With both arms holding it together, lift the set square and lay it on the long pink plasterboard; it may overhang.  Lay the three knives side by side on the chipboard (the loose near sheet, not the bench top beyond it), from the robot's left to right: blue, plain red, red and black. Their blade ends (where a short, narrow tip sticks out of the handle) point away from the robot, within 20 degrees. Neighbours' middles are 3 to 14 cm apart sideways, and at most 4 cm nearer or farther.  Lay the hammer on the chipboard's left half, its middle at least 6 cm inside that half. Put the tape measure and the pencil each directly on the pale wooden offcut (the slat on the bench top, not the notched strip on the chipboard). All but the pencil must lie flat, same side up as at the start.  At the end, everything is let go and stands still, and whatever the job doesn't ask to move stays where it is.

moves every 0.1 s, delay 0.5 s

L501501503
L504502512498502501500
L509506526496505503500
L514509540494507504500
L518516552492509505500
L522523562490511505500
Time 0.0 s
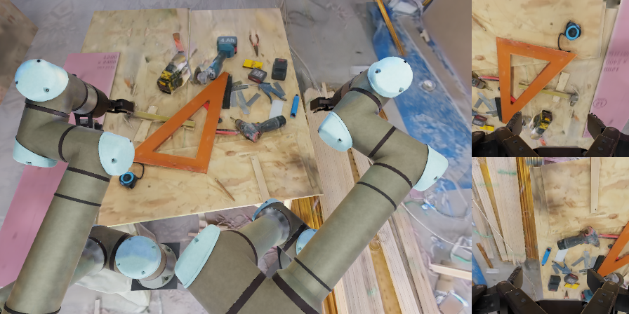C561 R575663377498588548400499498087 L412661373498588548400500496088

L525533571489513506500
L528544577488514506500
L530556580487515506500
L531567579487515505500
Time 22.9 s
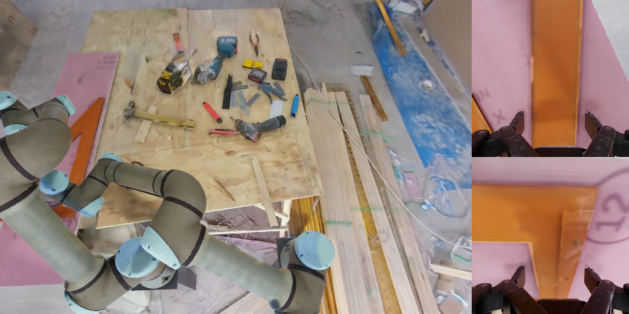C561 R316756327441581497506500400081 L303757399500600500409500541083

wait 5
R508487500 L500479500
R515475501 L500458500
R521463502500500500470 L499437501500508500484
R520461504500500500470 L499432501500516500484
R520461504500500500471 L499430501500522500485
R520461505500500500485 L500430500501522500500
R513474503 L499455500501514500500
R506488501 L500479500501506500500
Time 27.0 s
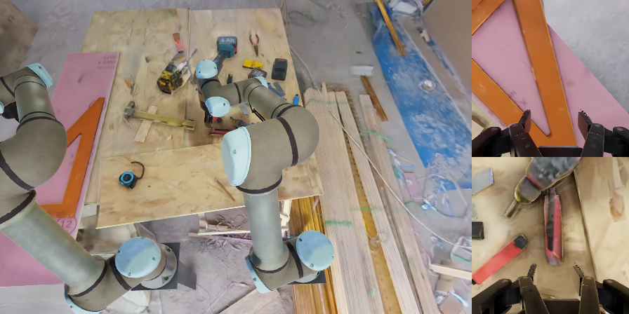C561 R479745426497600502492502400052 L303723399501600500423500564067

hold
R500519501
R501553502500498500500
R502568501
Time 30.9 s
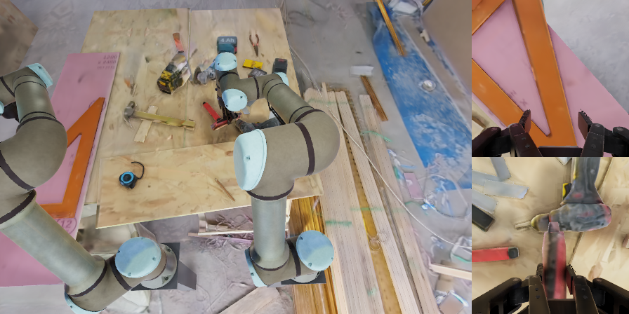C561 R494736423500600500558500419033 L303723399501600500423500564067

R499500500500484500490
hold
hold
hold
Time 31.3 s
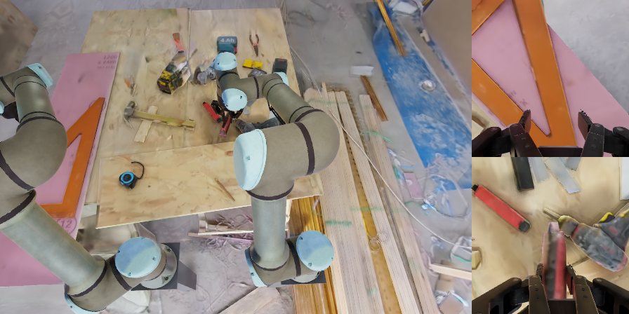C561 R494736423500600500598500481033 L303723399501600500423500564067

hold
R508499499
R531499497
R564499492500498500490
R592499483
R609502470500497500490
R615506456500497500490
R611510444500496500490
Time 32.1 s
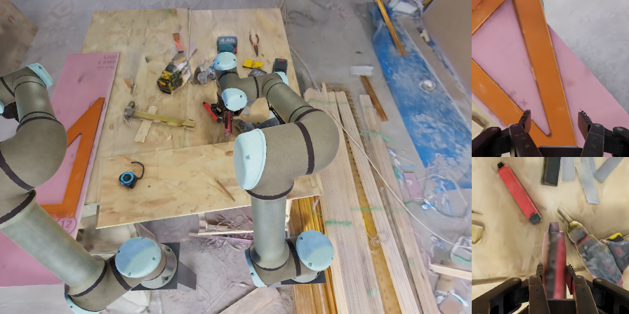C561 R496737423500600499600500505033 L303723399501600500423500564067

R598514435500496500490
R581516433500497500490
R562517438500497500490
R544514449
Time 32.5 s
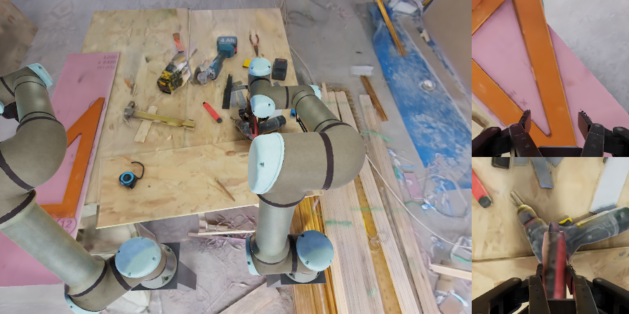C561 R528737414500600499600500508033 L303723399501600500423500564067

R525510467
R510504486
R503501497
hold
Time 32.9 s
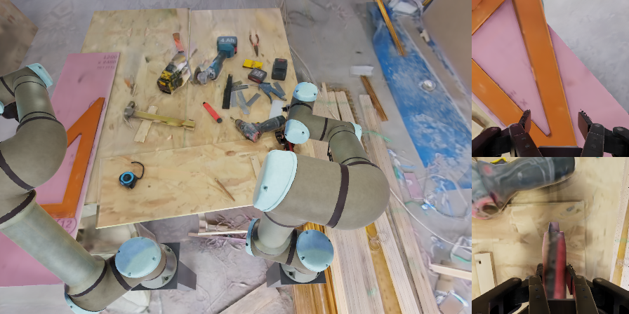C561 R561742390500600499599500512033 L303723399501600500423500564067

hold
hold
hold
R501509501
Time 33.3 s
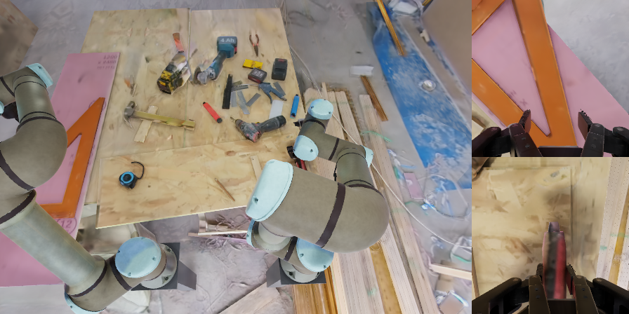C561 R570746379500600499599500513033 L303723399501600500423500564067

R501530501
R500549500
R499546498
R499525498
R499508498
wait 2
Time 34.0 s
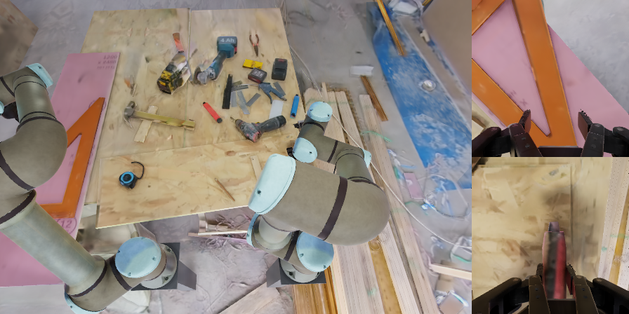C561 R570752379500600499599500513033 L303723399501600500423500564067

hold
hold
R500500500500500500514
R500500500500500500513
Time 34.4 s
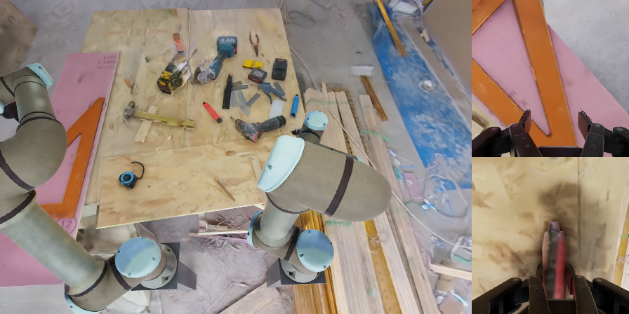C561 R570760379500600499599500513033 L303723399501600500423500564067

R500500500500500500513
R500500500500500500510
hold
hold
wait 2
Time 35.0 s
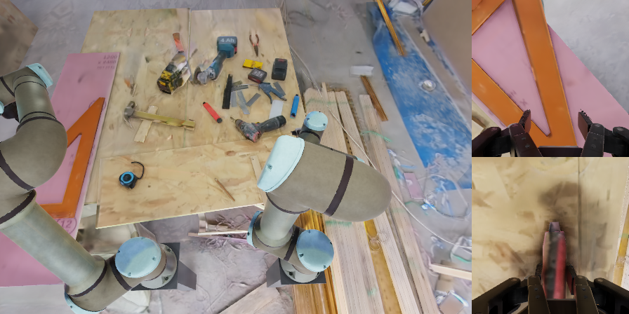C561 R570761379500600499599500513041 L303723399501600500423500564067

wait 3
R500484500
R500469500
R496456504
R491456507502500500500
R481456515
R475456520
R481472515
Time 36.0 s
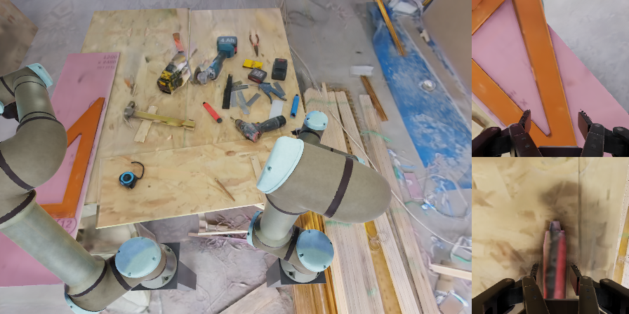C561 R570758378500600499599500513046 L303723399501600500423500564067

R492487506
hold
hold
hold
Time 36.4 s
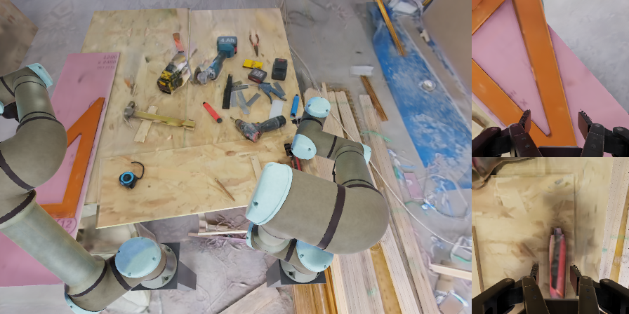C561 R566742382500600500599500513046 L303723399501600500423500564067

R499498504500499500500
R495495514500498500500
R489492529500496500500
R481489544499494500500
R472488557499492500500
R461489567499490500500
R449492573500489500500
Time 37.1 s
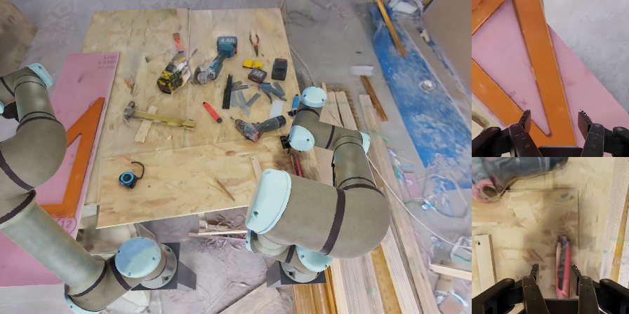C561 R562737385500600500599500514046 L303723399501600500423500564067

R437496576500488500500
R426501575500488500500
R416508571500488500500
R409513563500488500500
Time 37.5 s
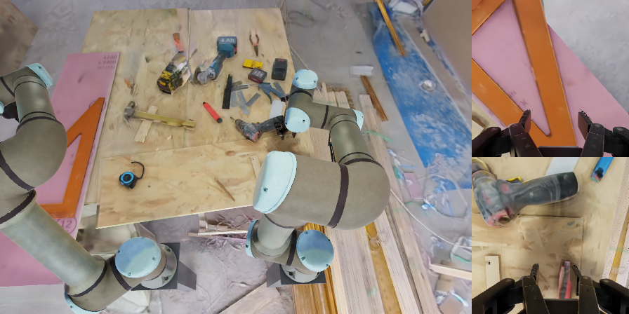C561 R555733402500600500598500522046 L303723399501600500423500564067

R404518554500488500500
R403521543499488500500
R407524532499489500500
R415524522499491500500
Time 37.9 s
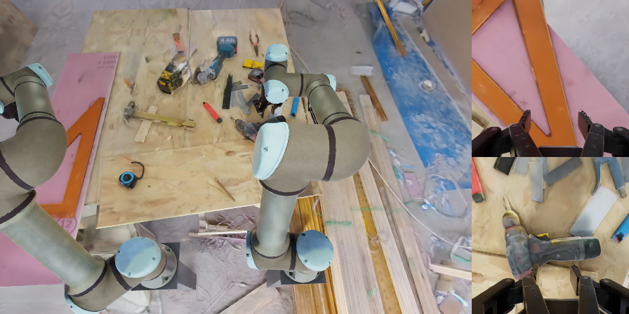C561 R533731430500600500593500536046 L303723399501600500423500564067

R428522513500493500500
R445518507500494500500
R466512503500496500500
R485506501
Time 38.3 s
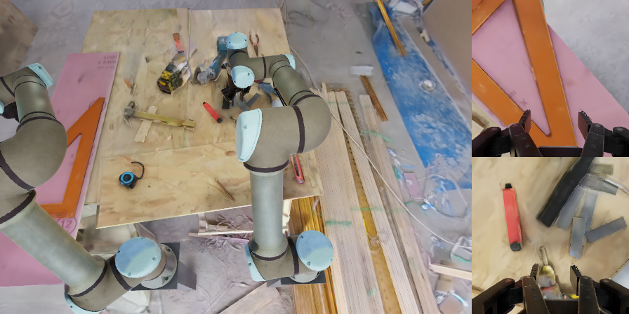C561 R500737451500600500587500550046 L303723399501600500423500564067

R496503499
R499502499
hold
hold
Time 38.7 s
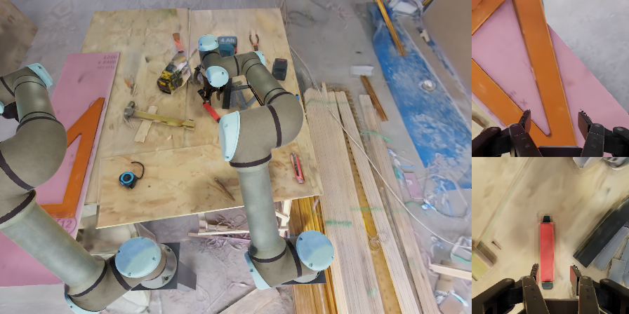C561 R476744457500600500582500557046 L303723399501600500423500564067

hold
R501520497
R506554491
R508568486
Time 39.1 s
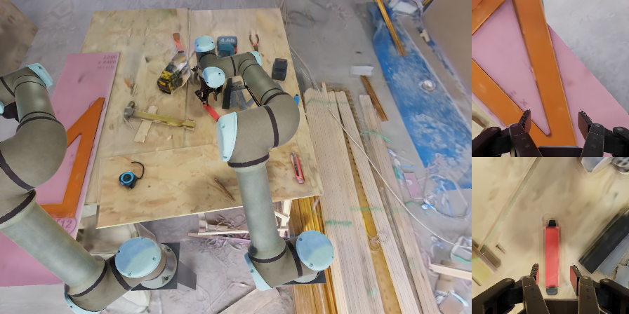C561 R473745457500600500581500558046 L303723399501600500423500564067

R507545490
R503514497
hold
hold
hold
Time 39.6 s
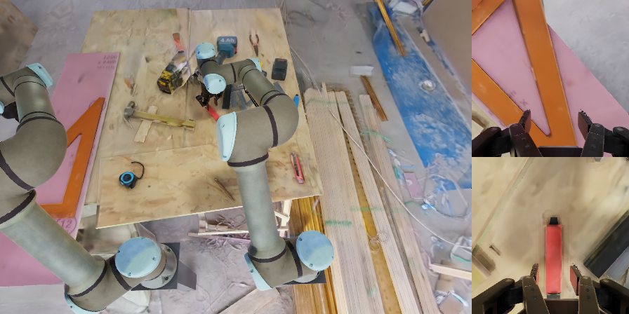C561 R474756455500600500581500558046 L303723399501600500423500564067

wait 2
R500500500500499500460
R500500500500499500460
R500500500500500500460
R500500500500500500468
R500500500500500500471
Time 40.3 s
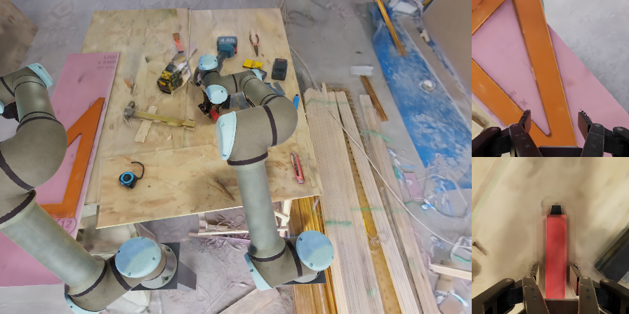C561 R475763453500600500581500558046 L303723399501600500423500564067

R500500500500500500471
R500500500500500500471
hold
hold
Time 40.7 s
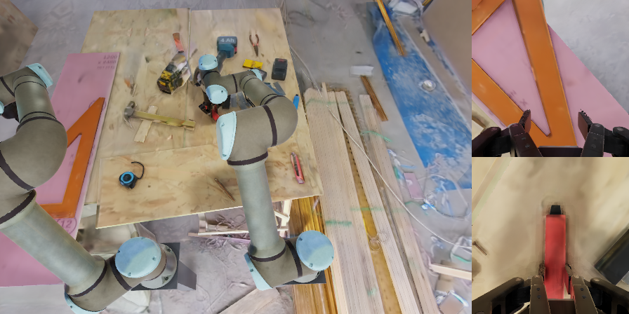C561 R475763453500600500581500558028 L303723399501600500423500564067

hold
hold
R500482500
R500464500
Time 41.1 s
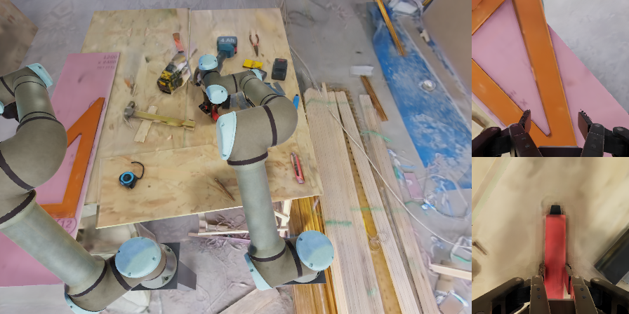C561 R475763453500600500581500558028 L303723399501600500423500564067

R500448500
R500446501
R509447491
R519447483
R517466484
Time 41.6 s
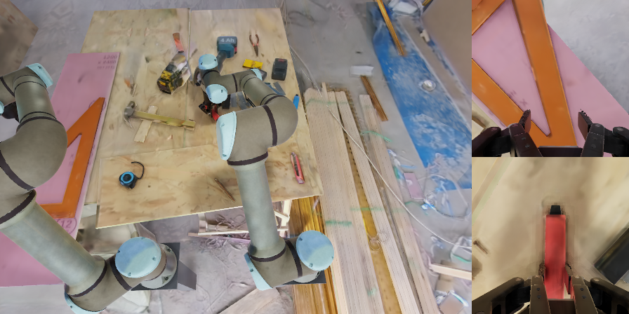C561 R475761453500600499581500559028 L303723399501600500423500564067

R508484493
R500499499
hold
hold
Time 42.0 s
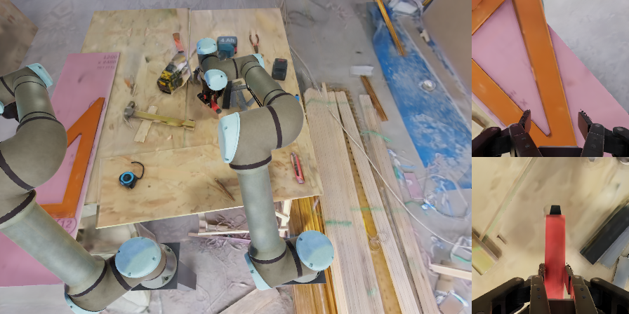C561 R477743451500600500581500559028 L303723399501600500423500564067

hold
hold
hold
hold
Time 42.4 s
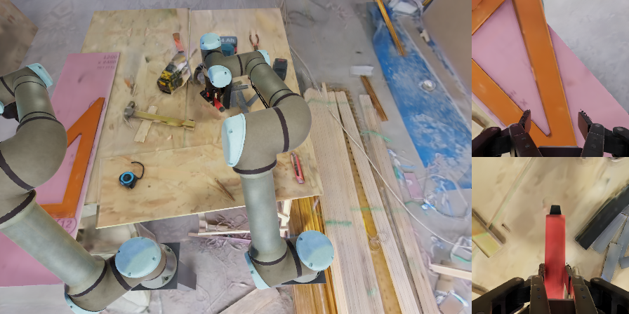C561 R480737448500600500581500559028 L303723399501600500423500564067

hold
R504499499
R516498497500502500490
R534497492500504500490
R553496486500507500490
R567496478500508500490
R577497470500510500490
R582500459500511500490
R584503449500512500490
R582506439500512500490
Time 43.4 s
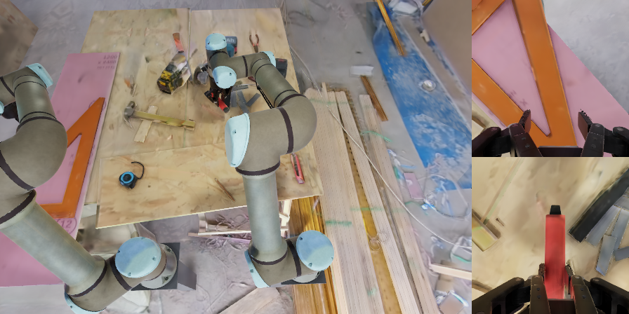C561 R488736446500600500583500556028 L303723399501600500423500564067

R577510432500513500490
R570515426499513500490
R560518424499512500490
R549521424500511500490
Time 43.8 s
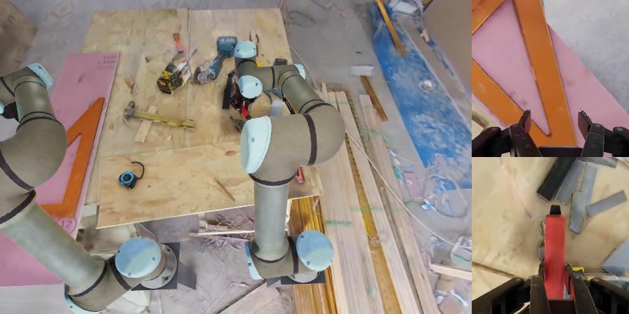C561 R515735433500600500589500545028 L303723399501600500423500564067

R538521428500511500490
R529522435500510500490
R521519446500508500490
R514516459500506500490
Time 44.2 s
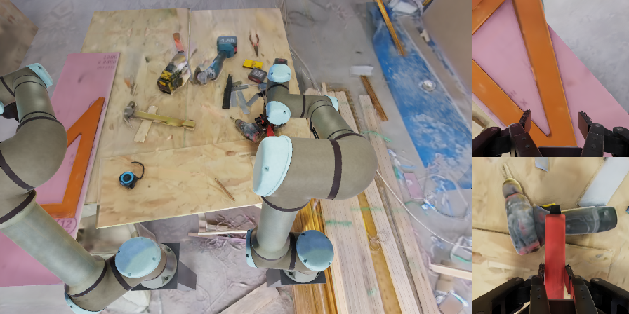C561 R541739407500600499595500531028 L303723399501600500423500564067

R507510475500503500490
R503505489
R501501498
hold
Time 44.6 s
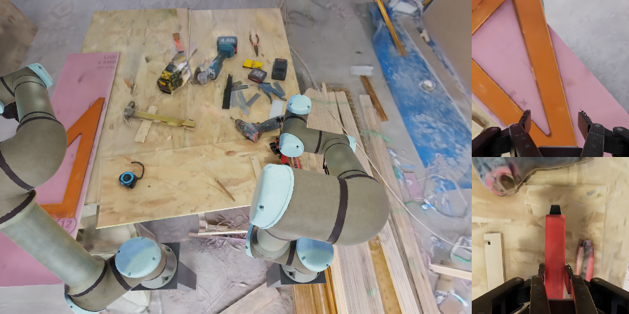C561 R554747381500600499598500518028 L303723399501600500423500564067

hold
hold
R500511501
R500530501
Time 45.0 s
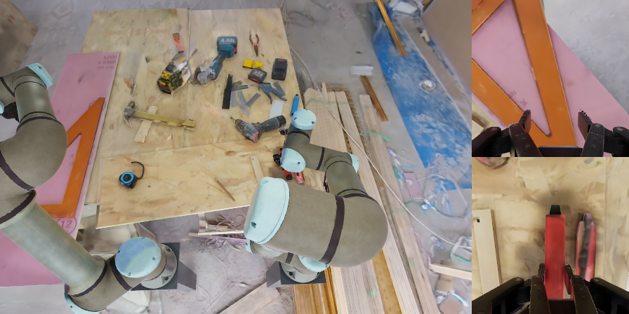C561 R556750372500600499599500514028 L303723399501600500423500564067

R500538499
R500525498
R500508499
hold
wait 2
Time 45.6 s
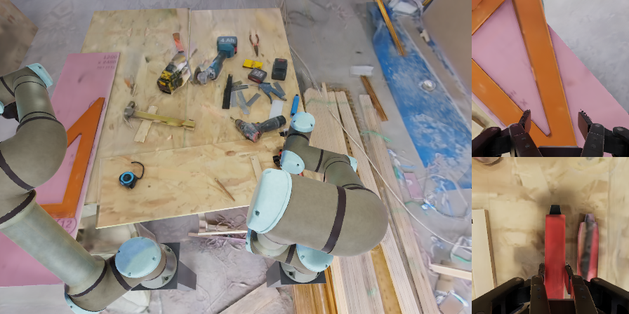C561 R556756373500600500599500514028 L303723399501600500423500564067

R500501500500500500514
R500501500500500500512
R500500500500500500512
R500500499499500500509
hold
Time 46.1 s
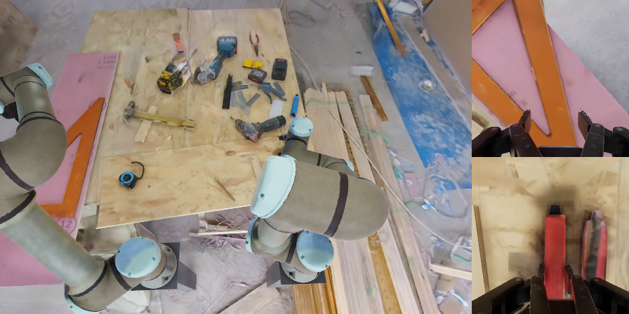C561 R556760373500600499599500514028 L303723399501600500423500564067

hold
hold
hold
hold
